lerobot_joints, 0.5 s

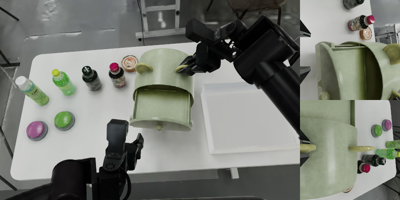R joints -55 -24 47 -68 -2 27 68, 567 -76 261, 7 64 -77, 99 -11 1, 14. L joints -21 52 -62 -132 73 20 68, 355 102 216, 72 -10 -69, -15 -99 -2, 48. Camera 150 -1 909, 43 5 -90, 0 -100 -6
{"right_j1.pos": -55.1, "right_j2.pos": -23.8, "right_j3.pos": 47.3, "right_j4.pos": -67.7, "right_j5.pos": -1.7, "right_j6.pos": 26.5, "right_j7.pos": 68.2, "right_grip.pos": 13, "left_j1.pos": -21.4, "left_j2.pos": 52.1, "left_j3.pos": -62.1, "left_j4.pos": -131.5, "left_j5.pos": 73.1, "left_j6.pos": 19.6, "left_j7.pos": 67.8, "left_grip.pos": 45}

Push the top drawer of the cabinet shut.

{"right_j1.pos": -55.1, "right_j2.pos": -23.8, "right_j3.pos": 47.3, "right_j4.pos": -67.7, "right_j5.pos": -1.7, "right_j6.pos": 26.5, "right_j7.pos": 68.2, "right_grip.pos": 0, "left_j1.pos": -20.1, "left_j2.pos": 32.3, "left_j3.pos": -62.7, "left_j4.pos": -121.9, "left_j5.pos": 63.7, "left_j6.pos": 23.2, "left_j7.pos": 73.6, "left_grip.pos": 40}
